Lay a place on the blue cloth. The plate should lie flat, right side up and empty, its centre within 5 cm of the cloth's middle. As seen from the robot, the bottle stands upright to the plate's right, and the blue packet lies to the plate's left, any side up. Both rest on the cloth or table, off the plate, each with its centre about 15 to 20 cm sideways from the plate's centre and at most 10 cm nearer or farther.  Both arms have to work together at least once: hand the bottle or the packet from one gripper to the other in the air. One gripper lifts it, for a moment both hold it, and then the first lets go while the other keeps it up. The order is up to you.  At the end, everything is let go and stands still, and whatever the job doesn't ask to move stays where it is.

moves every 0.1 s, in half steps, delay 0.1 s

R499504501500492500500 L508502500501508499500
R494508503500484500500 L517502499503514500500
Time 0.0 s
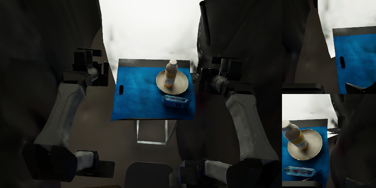C556 R580656365508569572600498491074 L450654375503568573600502493075

R489516506500470500500 L531506496506528500500
R486524506499458501500 L545510496506540500500
R482534505499448501500 L558520491506550500500
R477544504496442502500 L565532489503554500500
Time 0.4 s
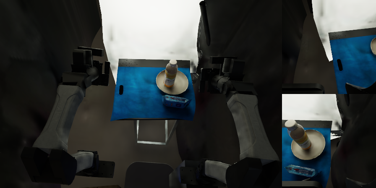C556 R579655367498567574600497505074 L454651376513563577598502482075

R472554504493438502500 L566538488503556500500
R470562502490438502500 L566534488503556500500
R470566502489438503500 L566530488506556500500
R470566500489438503500 L566528488506558500500
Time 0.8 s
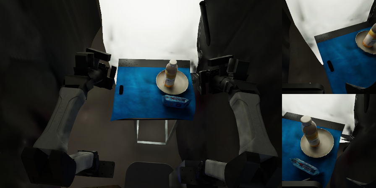C556 R577658369479566572595496531074 L463653375531560574591503459075

R472562498489438503500 L566530485506558500500
R470558494489438503500 L566532485506558500500
R471552492490438505500 L566536485506558500500
R471544492493438504500 L566540485503558500500
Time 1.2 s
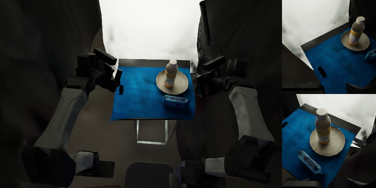C556 R574665371461568562583497556074 L471652375549555568579506438075

R473542491493438504500 L566544485503558500500
R473544488492438506500 L565550487500558500500
R473546485489440506500 L565550487500556500500
R473550482489440506500 L565548484500556500500
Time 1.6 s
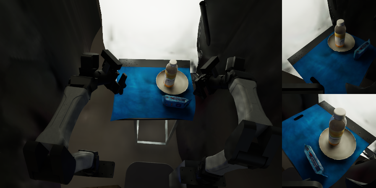C556 R572668373446568550564495577074 L480654374565552556561509421075

R470552480489440506500 L565544484503556500500
R468552478489440506500 L563538485503556500500
R465556478488442507500 L562532487506556500500
R465556478489446509500 L556526487504552498500
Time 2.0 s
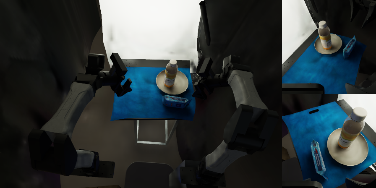C556 R569675375434569531539496592074 L489657373578550539537513408075

R467550477489456509500 L545522484501542499500
R467544477489468509500 L535524481497534500500
R471536478490478507500 L528528479494528500500
R473534482490486507500 L523530481492526500500
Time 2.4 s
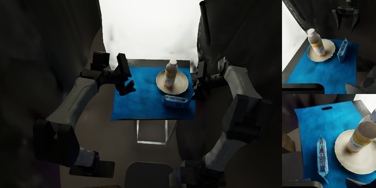C556 R567679374431569521525496597074 L494656373583547531525518405075

R475536485490488507500 L522532482492522500500
R477540484488490507500 L521530484490520502500
R477546484488492507500 L521530481490520502500
R478548485488492507500 L521528484490520502500
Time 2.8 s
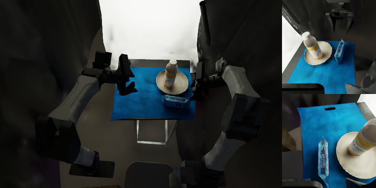C556 R565680374430569519522495597074 L496657372585547525518520404075

R480544484488494507500 L516530482489516500500
R484542485488494507500 L511532483487512502500
R484538485488496507500 L508530483486510500500
R485536483488496507500 L508530483486508500500
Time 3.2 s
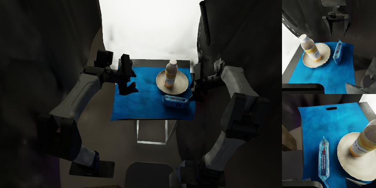C556 R564681374430569518521495598074 L497657372586547522514521403075

R485536483488496507500 L508528486486508500500
R485534483488496507500 L507530487487506502500
R488530486489498506500 L505526489489506500500
R493518490493498504500 L504516490493504502500
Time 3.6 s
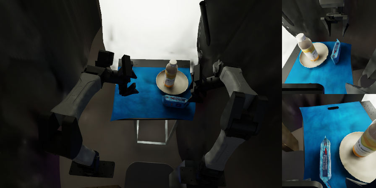C556 R563685373428568514520500598074 L498659371586548518512517402075

R496504496 L501508493
L501504496
hold
hold
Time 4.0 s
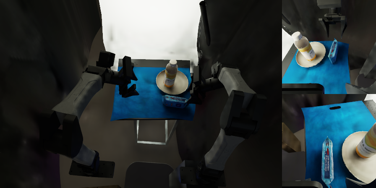C556 R563685372427567514519501598074 L498660370586548517510515402075

hold
R489522500499500499495
R479542502499500499495
R475548504
R479546508499504499496
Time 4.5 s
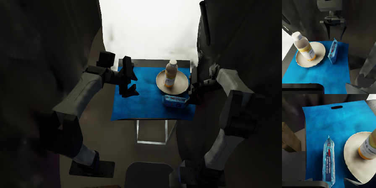C556 R559690371426567511516502599069 L498660370586548516510515402075

R488538516503506497495
R492532517504506498500
R492528514501506499500
R496520513501506499500
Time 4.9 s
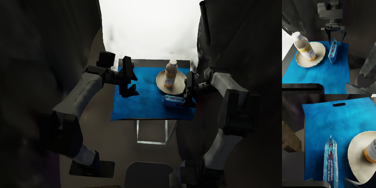C556 R557695371426567511516501599065 L498660370586548516510515402075

R498516511501506499494
R496516510499506499495
R495518509
R493520507
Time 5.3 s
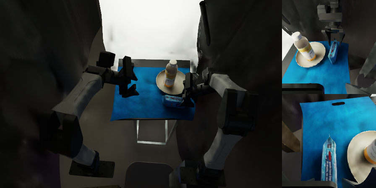C556 R556697373427567512517500599060 L498660370586548516510515402075

R494522503
R497516503
R502512504
R503506506
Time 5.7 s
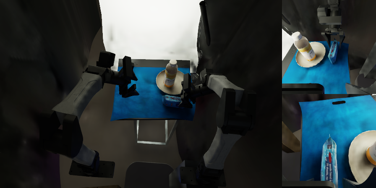C556 R554699373427567512517501599060 L498660370586548516510515402075

R503506503
R503504503
R503506503
R504504501
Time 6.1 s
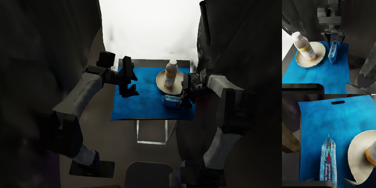C556 R554699373427567513518501598060 L498660370586548516510515402075

R503504500
R503504500
R503502500
hold
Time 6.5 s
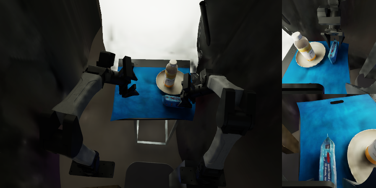C556 R554699373427567513519502598060 L498660370586548516510515402075

hold
hold
R503502500501500499460
R501500499501500499460
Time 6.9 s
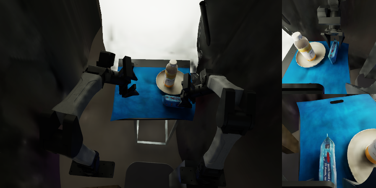C556 R555700373427567513519502598046 L498660370586548517510515402075

R500500500501500499466
R500500500501500499484
R500500500501500499487
R500500500501500499488
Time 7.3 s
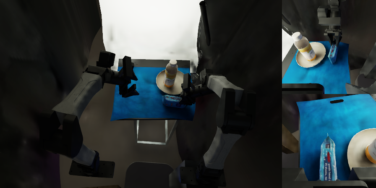C556 R555700373427567513519502598024 L498660370586548517510516402075

R500500500501500499488
R500498500501500499488
R503478494 L507506501
R502458489 L517510502
R493430488504494498490 L530516503
R480404486508488500490 L537520507
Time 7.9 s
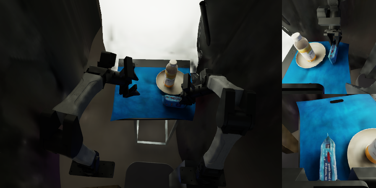C556 R555699372428568513519502598024 L501661370586548516509516402075

R471390492513484501490 L534520510
R456390508521476504490 L534520513
R450404516524472503490 L533518512
R448422514521472504490 L533516512
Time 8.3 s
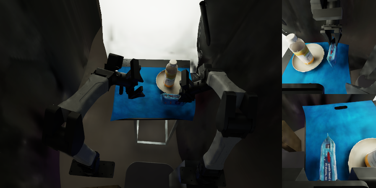C556 R550689373428569509511498599024 L507665370586549515508516402075

R461440507516478504490 L522510509
R469450507514482505490 L517510511
R475456506511484505490 L514508511
R475456509513484507490 L514510508
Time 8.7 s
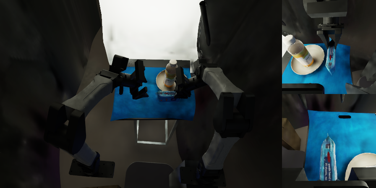C556 R544685374427568506502492600024 L510666372586548516509517402075

R472458512513484507490 L514512505
R476464511511484505490 L511510502
R476468508509486505490 L510510504
R478472509507486507490 L511510502
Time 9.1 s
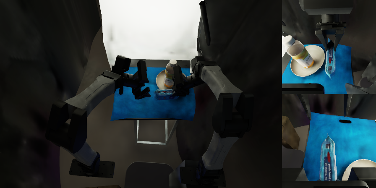C556 R541682375427568506496487599024 L513667372586548516509517402075

R478474509506486505490 L510510504
R482476508506490505490 L507508501
R486476503504492507490 L504506501
R490478502503494506490 L500504500
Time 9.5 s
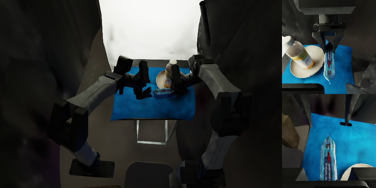C556 R539682376427568504492486599024 L514668372586548517510517402075

R492478503503494506490 L500506500
R493478502503494506490 L500506500
R492478503503494506490 L499506499
R493480502503496506490 L499506499
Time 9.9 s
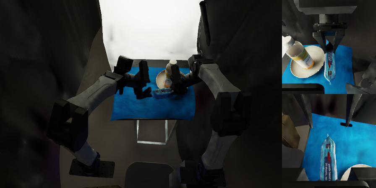C556 R539680376427568504491485598023 L514668373586548517510517402075

R493488499500498506490
R494494497497498506490
R494496497
R496498502
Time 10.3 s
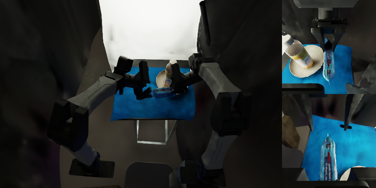C556 R538679376426567503490485598023 L514669372586549517510516402075

hold
hold
hold
hold
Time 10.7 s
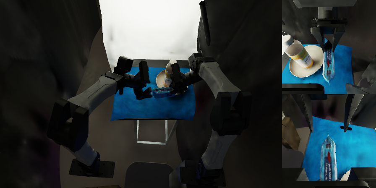C556 R538679376425566502490485598023 L514669372586549517510516402075

L524516506500500500494
L546530510500500500494
L553536511
L550530511501498499496
L539516517503496497495
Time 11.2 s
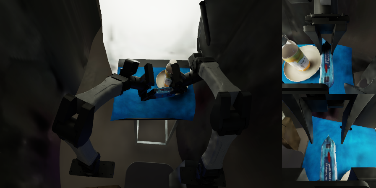C556 R538679376425566502490485598023 L521675372585550514509513401064

L535508519506496497500
L532504516
L522498512
L519494512504498498494
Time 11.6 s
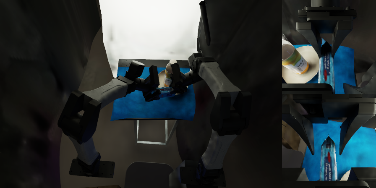C556 R538679376425566502490485598023 L525678374585550515510514401064

L519492512504498498494
L522494512
L524494512
L523490513504500496500
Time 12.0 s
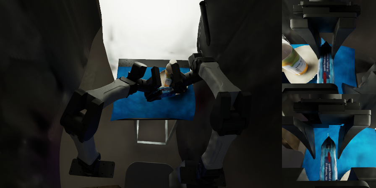C556 R538679376425566502490485598023 L527681374585551515510513401058

L522484515507500496500
L518480516507500496500
L515476514507500496500
L512476514507500496500
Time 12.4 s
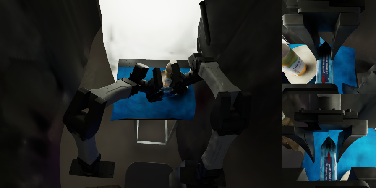C556 R538679376425566502490485598023 L529682374585551515510513401058

L512474514507500496500
L510476512506500497500
L510476512506500497500
L509478511
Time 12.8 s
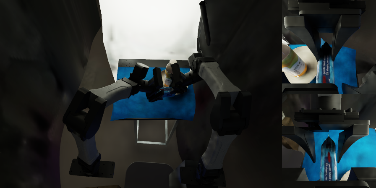C556 R538679376425566502490485598023 L529681375585550516511514402058

L507486507
L504494501
hold
hold
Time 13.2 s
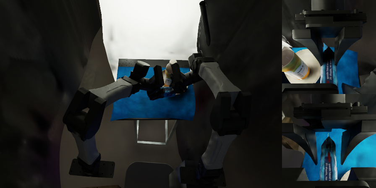C556 R538679376425566502490485598023 L530679376586548517510516402058

hold
hold
L499502499500500500460
L499502499500500500460
L499502499500500500468
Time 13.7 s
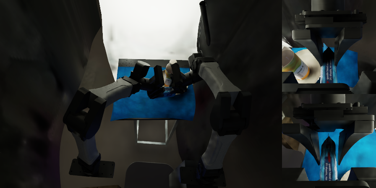C556 R538679377425566503489484598023 L530679376586549517511516402028

L499502499500500500485
L499502499500500500489
L499502499500500500490
L499502499500500500490
hold
L497502497
L498502496
L498502496
L498502496
L498502496
L498502496
L498502496
L498502496
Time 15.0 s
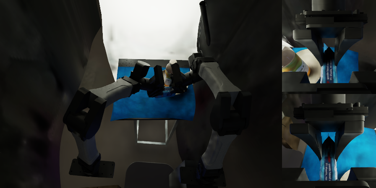C556 R538679377425566503489484598023 L530679376586548518511516402023

L498502496
L498502496
L497502497
L498502496
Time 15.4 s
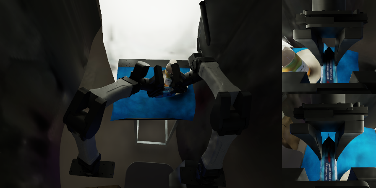C556 R538679377425566503489484598023 L530679376586548518511516402023

L498502496
L497502497
L497502497
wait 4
R501498499500500500533
R500498497500500500533
R499498499501500501524
L504486507
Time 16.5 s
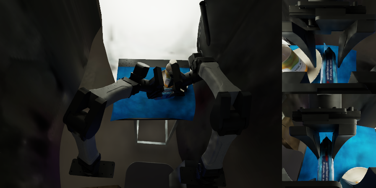C556 R538679376425566503490485598056 L529682374585551516511513401023

L507480512507500496490
L507480512507500496490
L507482512507500496490
L507480512506500497490
R514486500503502500500 L485482510506500497490
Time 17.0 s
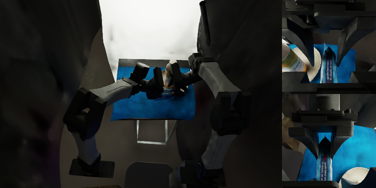C556 R538679377425566503490485598055 L529682374585551516511513401023

R528474499501508501500 L462482511506498497490
R530464503503520506507 L437488512504488496490
R531456507503530508507 L413492511500476494490
R521456506505530510500 L422502504498476496490
